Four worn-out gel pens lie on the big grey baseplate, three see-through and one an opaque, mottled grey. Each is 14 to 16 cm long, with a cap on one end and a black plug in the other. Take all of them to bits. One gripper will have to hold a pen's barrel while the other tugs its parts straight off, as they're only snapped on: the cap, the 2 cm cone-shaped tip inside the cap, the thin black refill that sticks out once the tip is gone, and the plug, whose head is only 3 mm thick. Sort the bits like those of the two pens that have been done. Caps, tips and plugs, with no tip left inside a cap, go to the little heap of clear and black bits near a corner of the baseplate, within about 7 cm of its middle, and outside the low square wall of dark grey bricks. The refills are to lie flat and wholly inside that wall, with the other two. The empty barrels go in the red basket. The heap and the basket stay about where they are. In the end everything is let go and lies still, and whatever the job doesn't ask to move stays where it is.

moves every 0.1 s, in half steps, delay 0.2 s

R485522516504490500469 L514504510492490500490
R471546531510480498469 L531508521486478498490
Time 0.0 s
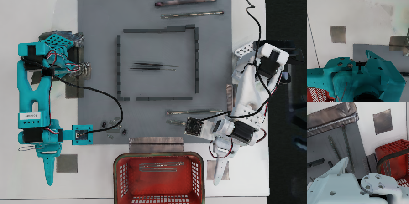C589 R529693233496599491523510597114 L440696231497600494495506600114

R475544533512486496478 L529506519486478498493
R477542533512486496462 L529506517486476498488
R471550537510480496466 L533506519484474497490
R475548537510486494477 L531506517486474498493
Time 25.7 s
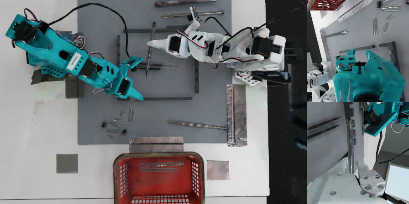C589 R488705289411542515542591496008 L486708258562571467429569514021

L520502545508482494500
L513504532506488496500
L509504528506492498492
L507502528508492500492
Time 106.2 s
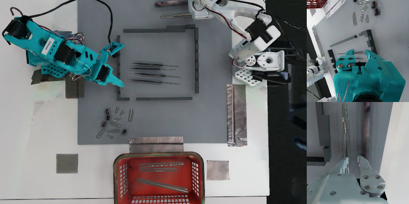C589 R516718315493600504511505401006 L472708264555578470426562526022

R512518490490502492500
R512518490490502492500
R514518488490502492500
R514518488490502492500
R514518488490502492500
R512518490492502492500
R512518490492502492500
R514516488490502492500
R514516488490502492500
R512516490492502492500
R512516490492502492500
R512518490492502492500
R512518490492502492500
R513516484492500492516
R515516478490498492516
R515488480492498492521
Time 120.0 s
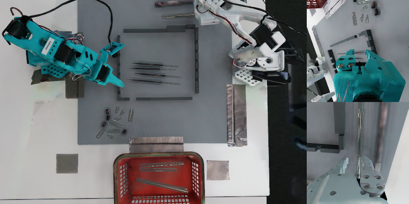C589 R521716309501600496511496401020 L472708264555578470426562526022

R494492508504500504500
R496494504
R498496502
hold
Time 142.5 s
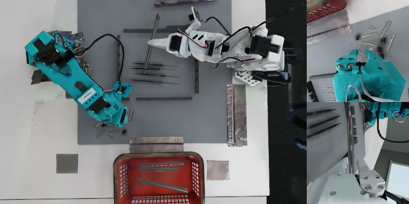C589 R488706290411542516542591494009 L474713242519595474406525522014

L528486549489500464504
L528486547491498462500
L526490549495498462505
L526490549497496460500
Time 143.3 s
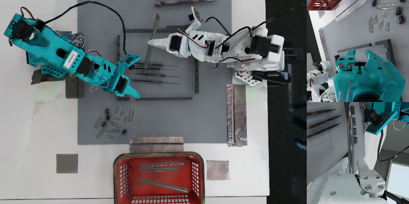C589 R488706290411542516542591494009 L484709260563571467431570520020

L520502545508484494500
L515504533506488496500
L511500526506490498494
L507498526508492500494
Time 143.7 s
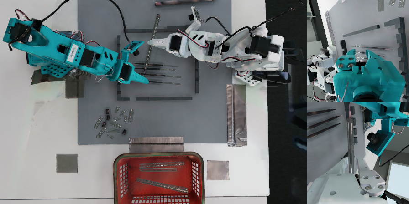C589 R488706290411542516542591494009 L488708267571567477435574516020

L507498524508494500500
L507498518506494500500
L508494512502496500493
L508492506502498500493
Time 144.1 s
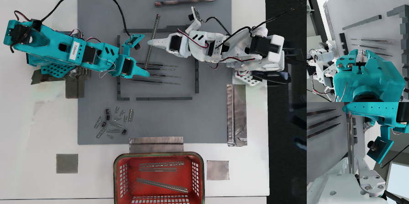C589 R488706290411542516542591494009 L490708271572567483434574516014

L506494510502496500500
L503500516502494502500
L504500514502494500500
L504498510502496500496
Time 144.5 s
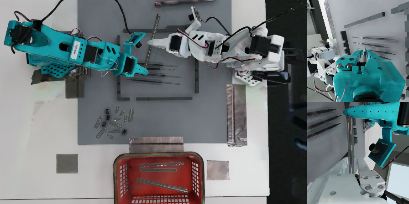C589 R488706290411542516542591494009 L490708272572568484434574515005

L504498510
L504496510
L502498508
L504498508
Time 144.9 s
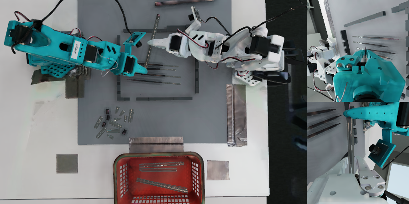C589 R488706290411542516542591494009 L491708272572568484434574515001

L504498510
L504498510
L502498508
L502498506
L502498504
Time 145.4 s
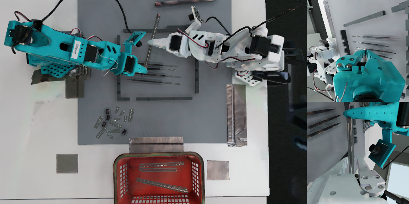C589 R488706290411542517542591494009 L491708272571568484433573515001

L502498504
hold
R502500504500502500492 L498500496502504498500
R504500510500504500492 L496500490504508498500
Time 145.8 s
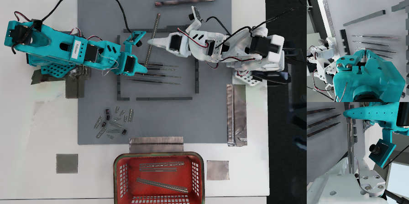C589 R488706290411542517542591494009 L491708272571568485433573515001

R511500526500512500492 L489500478502514498500
R517498541500520500492 L481504465502520500500
R526498549500526500492 L474502453500528500500
R534498557502530500492 L466504447500532502500
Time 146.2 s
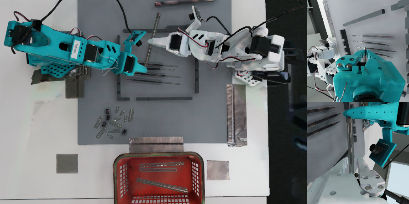C589 R489706292411541519541591493009 L490707272572568484435574518001

R525500539502520500492 L473504459500524500500
R525502531500518500492 L473506467500522502500
R529504531498518498492 L471506467500522502500
R529506529498518498492 L473506469500520502500
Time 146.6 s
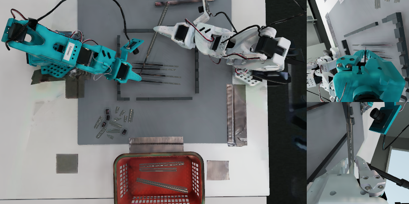C589 R493705299414540531538592488009 L486707266570567475438574526001

R523504523498516498492 L475506473500518502500
R517506517498512498492 L481506479500514502500
R518506515500510498492 L485506481500512502500
R522508515498512496492 L481506481500514502500
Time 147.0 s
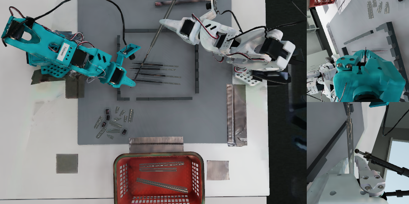C589 R496704303416539538536592486009 L483707263568567470440574530001

R524506515498512496492 L479504479500516502500
R522506515500512496492 L479504479500516502500
R520506515498512498492 L481506481500514502500
R516508511498508498492 L486506486500510502500
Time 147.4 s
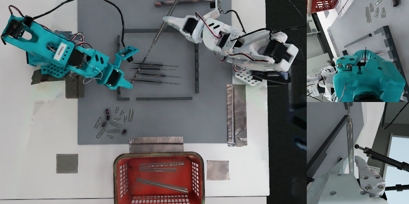C589 R498704305418538542535592485009 L481707261566567467441574533001

R512508506498506496492 L490504488500508502500
R510510504496504494492 L490506490500508502500
R510508506498506496492 L490506490500508500500
R510506506 L490504488500508502500
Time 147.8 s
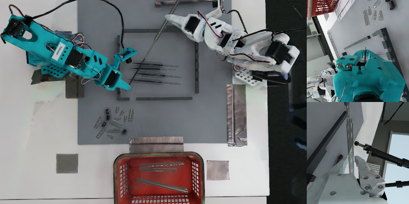C589 R499704305418539543535592484009 L481707261566567466442574534001

R510508506498506496492 L494502492
R506506502 L498502496
R504504502
hold
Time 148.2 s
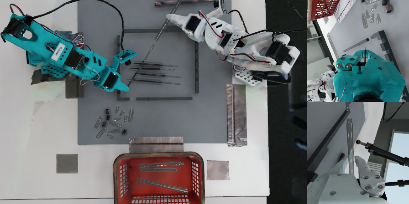C589 R499704306419540544536592483009 L479708260565567464443574536001

hold
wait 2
L498502502514510504500
L498506502526518507500
L500506502528520509500
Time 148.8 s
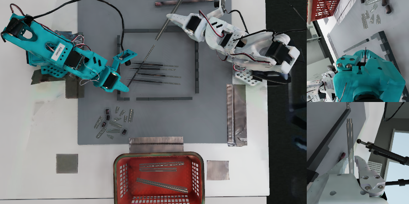C589 R500705306420540544536592483009 L479708260563569465443572540001

L500508504530520511500
L500508506530520513500
L502508506528520513500
L502508506526522513500
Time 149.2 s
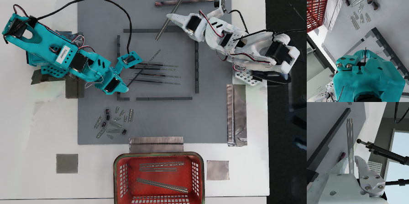C589 R500705306420540544536592483009 L479709259552580470448557564001

L502508506526522515500
L502506508524520515500
L502506508522522515500
L502508508522524515500
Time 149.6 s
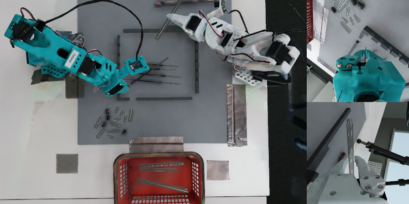C589 R500705306420540544536592483009 L478711260539589478457539581001

L502508506521524517500
L502508508519524517500
L502508508517524517500
L502508508517524519500
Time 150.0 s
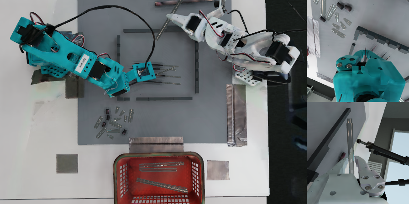C589 R500705306420540544536592483009 L478712260526595485472522593001

L502508508515526519500
L502510506513524518500
L500510506513526520500
L502514508511526520500
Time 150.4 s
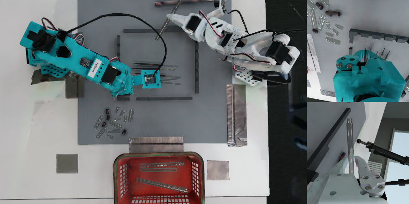C589 R500705306420540544536592483009 L478714260512599493490508599001

L502516508509524520500
L500512508506514514500
L502510506
L502512504
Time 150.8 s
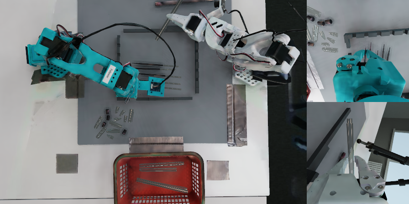C589 R500705306420540544536592483009 L478716261499600499507501600001

L502516504
L504516504
L502512504
L500506504500498502514
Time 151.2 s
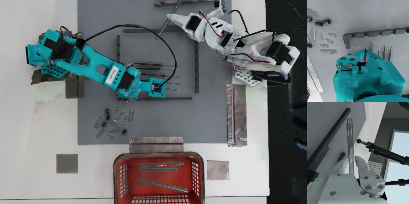C589 R500705306420540544536592483009 L479718261499600499508501600001

L500504506500498502512
L500504506500498500509
L502504504
L502502504
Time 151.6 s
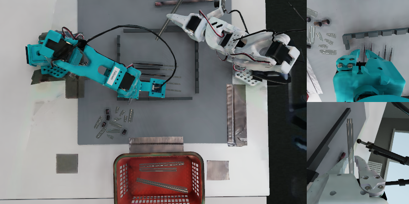C589 R500705306420540544536592483009 L478719261498600499508501600012

hold
hold
hold
hold
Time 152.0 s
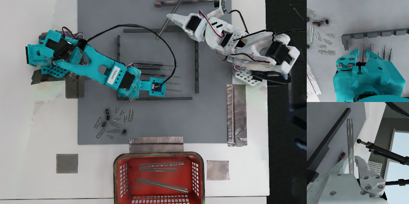C589 R500705306420540544536592483009 L479719261498600499507501600012

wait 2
L500486500498500498500
L500474500498500496500
L500464502496500494500
L502460500496500490500
L502474498496456494500
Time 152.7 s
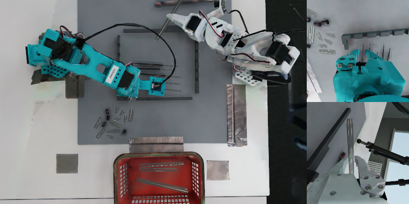C589 R500705306420540544536592483009 L478716262499600499507501600012

L502490498496410500500
L500496500496400504500
L498496500496400504500
R489500472500484500492 L495492516494432494500
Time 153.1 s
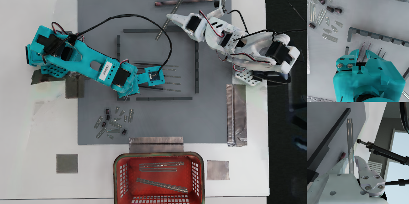C589 R500705306420540544536592483009 L479713262502600497455504589012

R478500443500470502492 L493490532493464484500
R472498429500460502492 L497488538491466480500
R472498429500460500492 L499488538491464478500
R472496427500460502492 L499488538493466478500
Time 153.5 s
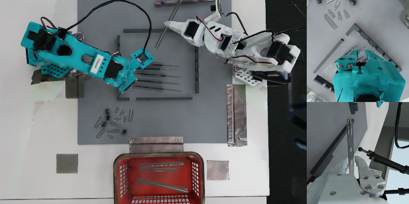C589 R497705298414541532539591488009 L477712268510599494426511566012

R473498425500460502492 L497488538493466478500
R471498425500460502492 L497486538493464478505
R469494425502462502492 L499488536493464478505
R472486453502476506492 L501492522496478486500
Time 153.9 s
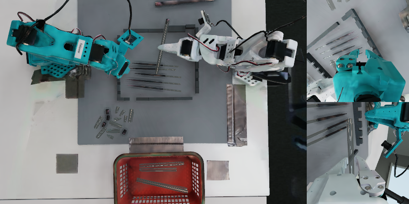C589 R494708283411546508546589498009 L476710276525597494415525546013

R474488453500478508492 L499492522496478486500
R468488437500470508492 L497490530497470482500
R476488453500478506492 L497488536497464480500
R485488481498492506492 L499488538497464478500
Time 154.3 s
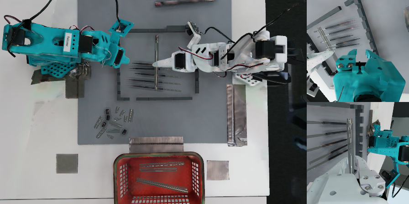C589 R490708273411545491545589506009 L475709281537593497412536530017

R488488492498496506492 L497490538497464480500
R488488492500496506492 L497492536497464480500
R488486492500496508492 L501492536499466478505
R488486492498496508492 L505490538499466478505
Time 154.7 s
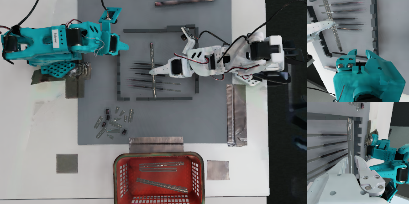C589 R489708272411545489544589507009 L475707289550586506414550507017

R494494494 L515490541501468474500
R496496496 L525490539503472472500
R498496498 L531494527503486480500
L530498513502496488500
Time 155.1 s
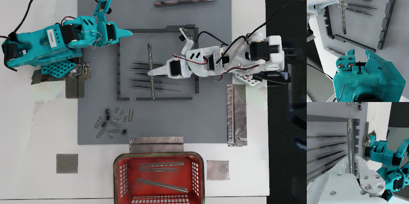C589 R488707271411543488543590507009 L478705297563575519425565490021

L524504507500500494500
L514500504
L512502498498502498500
L516498495500504494500
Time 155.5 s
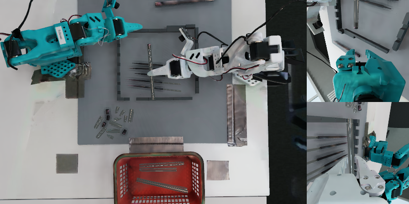C589 R488707271411543488543590507009 L483706299566572521428569490021

L516500493498506496500
L516500493498504496500
L518500489498506496500
L516500489500506496500
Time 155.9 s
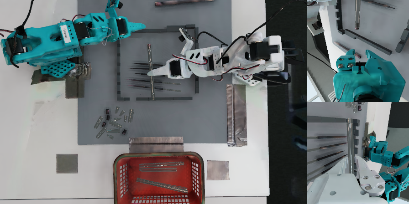C589 R488707271411543488543590507009 L485707299568570521430571491021

L512498492500504496500
L508498494
L506496494
L504496494
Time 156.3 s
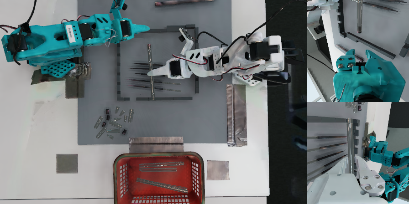C589 R488707271411543488543590507009 L487707298569569519430571493021

L504494496
L504496496
L504496496
L502496496
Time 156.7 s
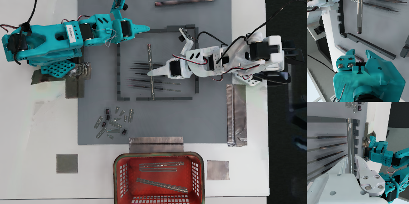C589 R488707271411543488543590507009 L487707298570569519431572493021

hold
hold
hold
L508504488496504500500
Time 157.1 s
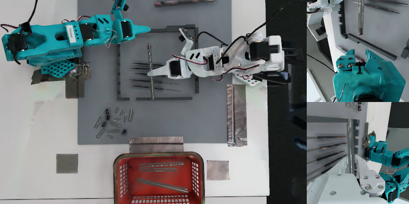C589 R488707271411543488543590507009 L488707298570569518431572493021

L513510478494508498500
L513512476496508500500
L507512482496506502500
L505508484496506500500
L504504486
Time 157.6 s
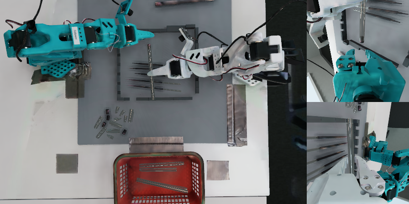C589 R488707271411543488543590507009 L490708294571569512431572494021

L505506484496504500500
L502506488
L502500496
L504496500
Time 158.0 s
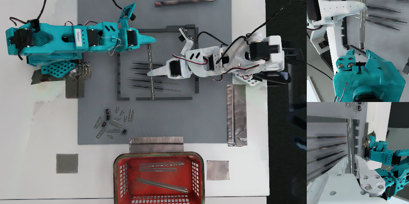C589 R488707271411543488543590507009 L491709291572568509432573494021

L504496500500500502492
L504496500500500502492
L504498500500500500481
L502498500500500500485
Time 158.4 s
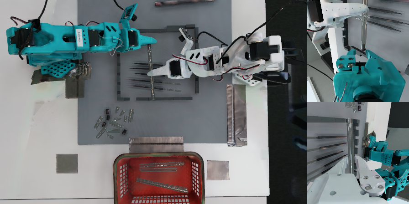C589 R488707271411543488543590507009 L492708291572568509432573494015

L500498500500500500494
L502498500500500500494
L502498500500500500494
hold
hold
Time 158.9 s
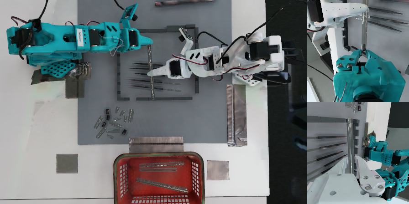C589 R488707271411543488542590507009 L492708291572569508432573494007

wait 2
L500498512504498500494
L497498524506494500494
L497498528508492500494
L497500532508490500494
